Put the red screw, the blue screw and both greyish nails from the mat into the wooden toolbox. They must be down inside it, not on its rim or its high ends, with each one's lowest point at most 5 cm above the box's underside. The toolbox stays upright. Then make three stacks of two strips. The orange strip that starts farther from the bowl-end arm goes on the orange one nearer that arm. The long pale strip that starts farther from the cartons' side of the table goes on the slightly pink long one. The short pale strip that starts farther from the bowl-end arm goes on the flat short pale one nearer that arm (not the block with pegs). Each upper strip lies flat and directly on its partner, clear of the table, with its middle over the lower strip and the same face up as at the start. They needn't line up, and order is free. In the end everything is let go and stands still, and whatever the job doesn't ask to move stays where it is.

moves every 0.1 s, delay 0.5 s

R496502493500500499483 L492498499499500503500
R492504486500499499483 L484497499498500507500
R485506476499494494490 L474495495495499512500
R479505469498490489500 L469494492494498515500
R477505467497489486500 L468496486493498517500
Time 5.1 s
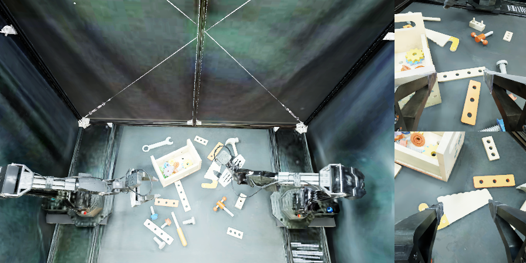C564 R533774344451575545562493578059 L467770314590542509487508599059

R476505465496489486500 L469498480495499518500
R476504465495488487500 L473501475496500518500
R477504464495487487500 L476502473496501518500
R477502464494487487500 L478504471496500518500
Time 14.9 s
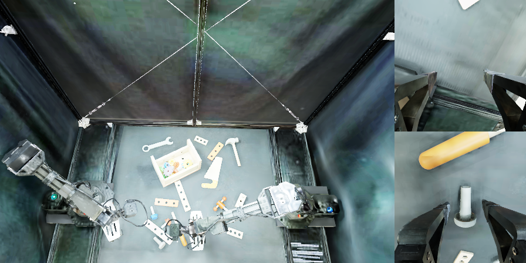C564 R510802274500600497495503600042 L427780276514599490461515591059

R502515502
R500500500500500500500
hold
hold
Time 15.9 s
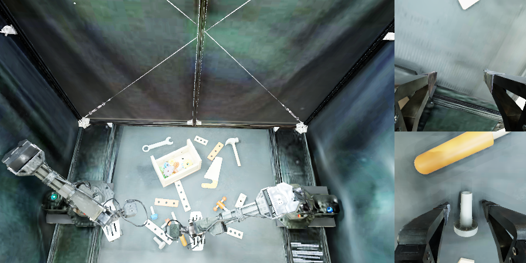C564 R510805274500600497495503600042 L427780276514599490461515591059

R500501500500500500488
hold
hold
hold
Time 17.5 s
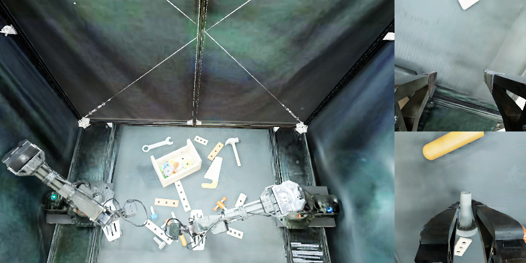C564 R511793274503600498496502600012 L427780276514599490461515591059

R489479540499495501490
R488486543500495502490
R488492544500495502490
R487497543500494501490
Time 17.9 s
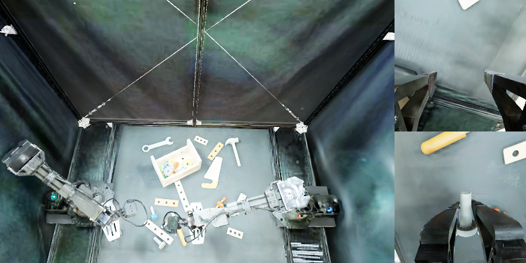C564 R510781280503600498493502600012 L427780276514599490461515591059

R487502543500494501490
R487507543500495500490
R487509543499495500490
R486509543499495500490
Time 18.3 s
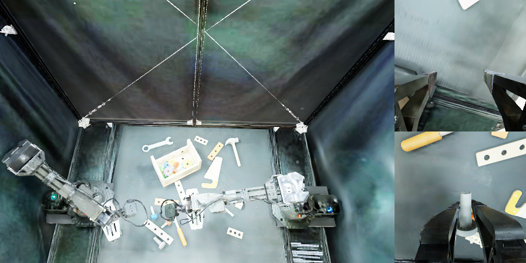C564 R507775293503600498485502599012 L427780276514599490461515591059

R486509543500495500490
R486508543500494500490
R485505543500494500490
R485503543500495500490
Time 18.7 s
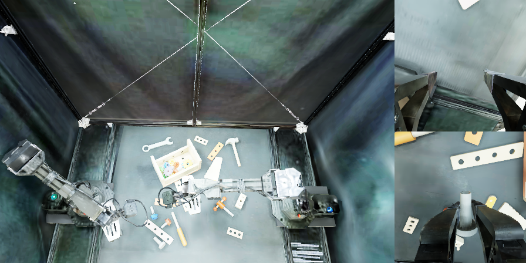C564 R503775306502600498477502597012 L427780276514599490461515591059

R484501543499495500490
R484499543500495500490
R485498544500495500490
R489499544500494500490
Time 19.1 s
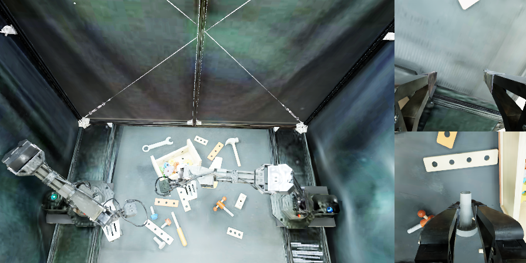C564 R498778320502600499469502595012 L427780276514599490461515591059

R493501545499494500490
R500509543499495500490
R506517539499496500490
R507524530
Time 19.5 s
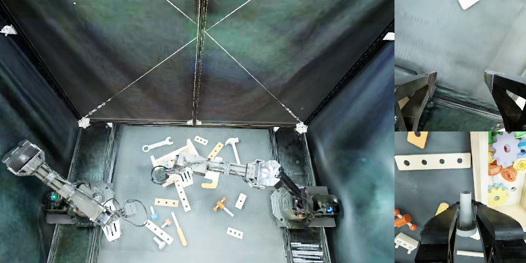C564 R493778333503600499462502593012 L427780276514599490461515591059

R507528521
R506527513
R505518508
R504516506
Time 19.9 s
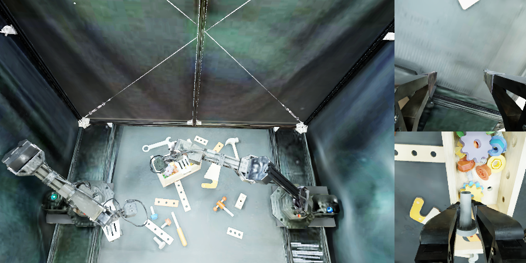C564 R491780347503600499455502589012 L427780276514599490461515591059

R504516505
R503516505
R503514505
R504513506
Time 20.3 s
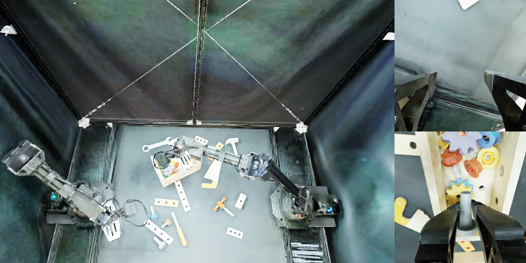C564 R492787353502600500454501589012 L427780276514599490461515591059

R504513506
R504513506
R504512506
R503509505
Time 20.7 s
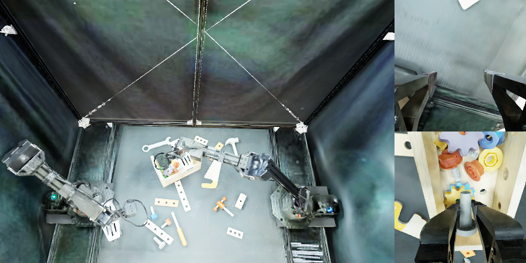C564 R492791353502600500454501589012 L427780276514599490461515591059

R503507505
R503504505
R503503505
R503503505
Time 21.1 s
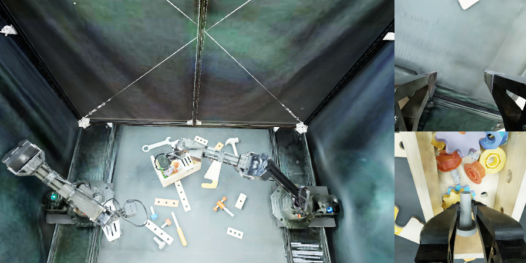C564 R492794353502600500454501589012 L427780276514599490461515591059

R503503505
R503503505
R503503505
R503503505
R503503505
R503503503
R502503503
R502502502
R501502502
R502502502
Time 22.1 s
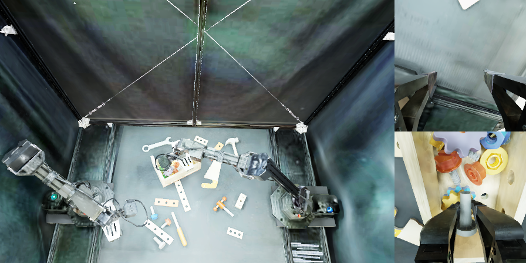C564 R493795354503600499454502589012 L427780276514599490461515591059

R501502502
R501502502
R501501502
R501502502
R501501502
R501501502
R501501502
R501501502
R501501502
R501501503
R501500502
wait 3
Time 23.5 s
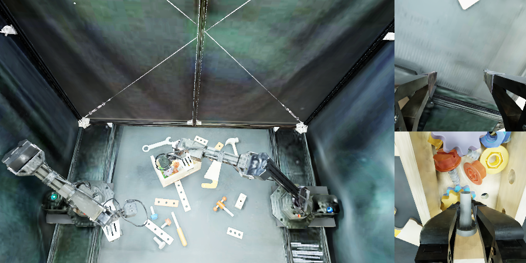C564 R493796354503600499454502589012 L427780276514599490461515591059

R500500500500499500514 L507503501502498500476
R500500500500500500510 L516504501503496499476
R500491500500500500507 L528505502505494498485
R500483500 L537505504506493497500
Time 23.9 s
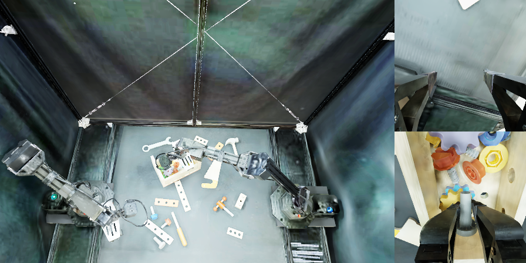C564 R493796355503600499454502589012 L427780276514599490461515591059

R500469500 L542505506506491496500
R498457501 L542505507506491496500
R500449502502504504500 L542505508506491496500
R501446501503507504500 L541506507506492496500
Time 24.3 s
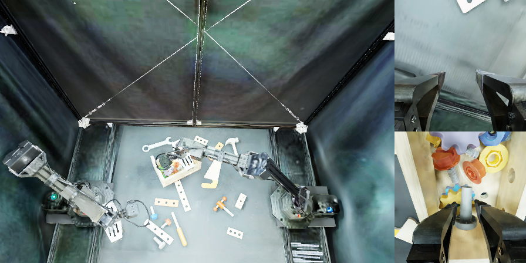C564 R493796354503600499454503589022 L430781276514599493459512590036

R506447500503509505500 L541508507506492495500
R510449499502509505500 L541509506506491495500
R518454499502509505500 L535516505505493495500
R526462498502509503500 L530523505504495496500
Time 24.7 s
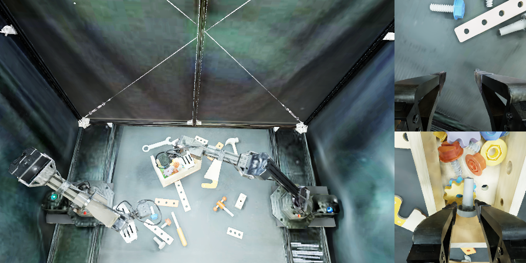C564 R494789354506600498454504589022 L443784278517599502451507587035

R532471497502510503500 L518516503502497497500
R537478497502510503500 L510505503
R539485497502509503500 L505499502
R540491496502509503500 L504497502
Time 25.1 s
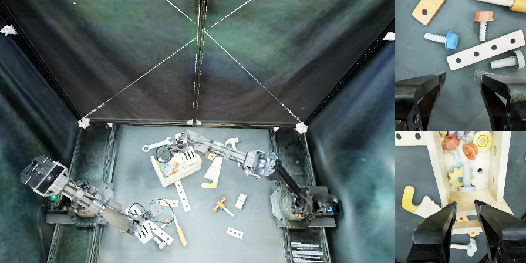C564 R497774354501600500462501593022 L456788280520597511442503582035

R541496496502510503500 L503497502
R541498496502510503500 L503497503
R541501496501509503500 L503497503
R541502497501509503500 L503497503
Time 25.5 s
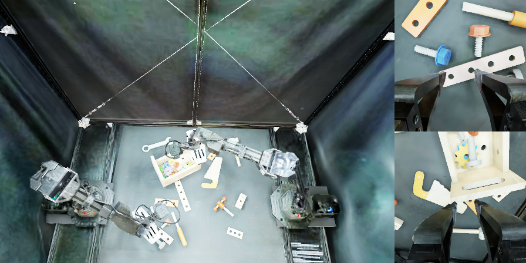C564 R509765352499600501472499596022 L461793280522596515440502580035

R540504497501510503500 L503497502
R541505497501510502500 L503497502
R540506496501509502500 L502497502
R541507496500509502500 L502497502
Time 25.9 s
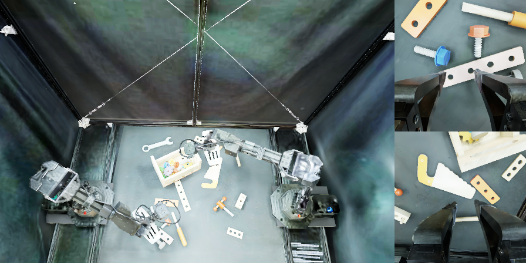C564 R523764351496600503483497598022 L461793280522596515440502580035

R526506498500507501500 L502497502
R523505499500506501500 L502497502
R523505498500506501500 L502497502
R525505499500507501500 L502497502
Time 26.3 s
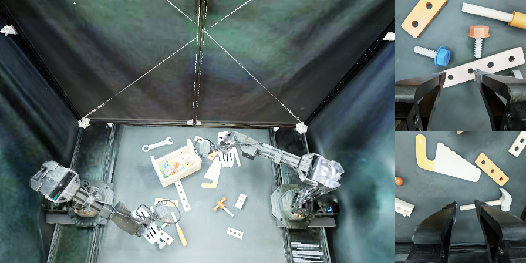C564 R537765350493600504493495600022 L461793280522596515440502580035

R516505499500505500500 L502497502
R514505499499503500500 L501497500
R513505499 L501498500
R513504500
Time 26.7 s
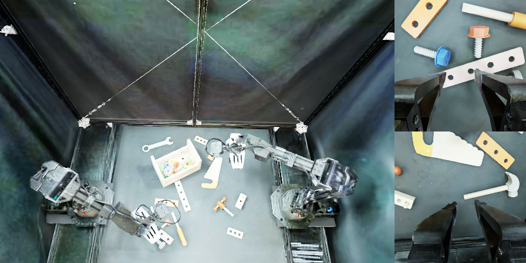C564 R548765349491599505501495600022 L461793280522596515440502580035

R511504500500502499500
R509505499
R509505500
R509505501
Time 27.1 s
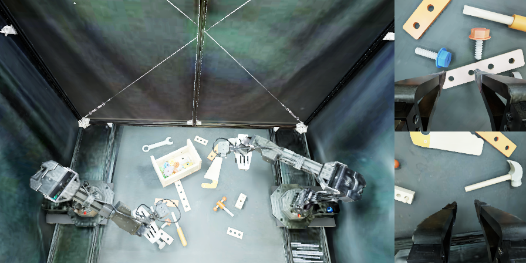C564 R554765349490599506505495600022 L462793281523596515439502580035

R509505501
R506505501
R503504500
R501504501
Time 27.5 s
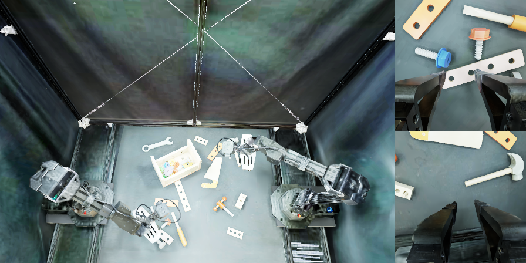C564 R558765349489599506507494600022 L462793281523596515439502580035

R500505500
R500505500
R500505500
R500505500
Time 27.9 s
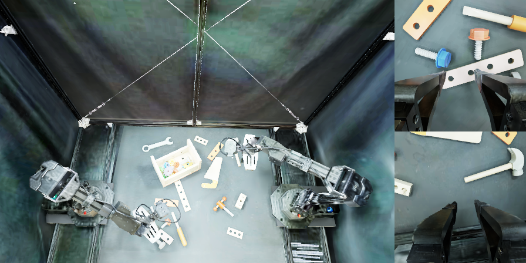C564 R560765349489599507507494600022 L462793281523596515439502580035

R500505500
R501505500
R500503500
R500503500
R500503501
R500503501
R500503501
R500503501
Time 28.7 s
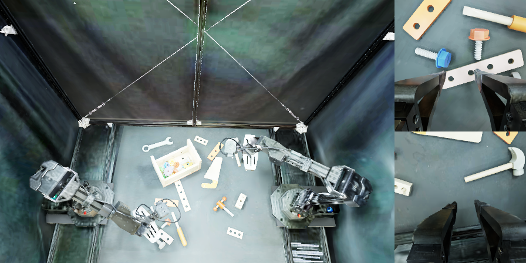C564 R560766349490599506507494600022 L462793281523596515439502579035

R500503501
hold
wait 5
L503501499
L505502499
